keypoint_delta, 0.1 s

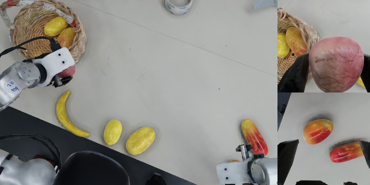R 271 820 2, -2 100 7, -12 -7 99, 81. L -196 783 263, 38 82 43, 45 24 -86, 56. Camera 921, 0 97 24, 100 0 0

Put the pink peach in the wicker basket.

R500500500500500496499500505 L470490526458486568486499489
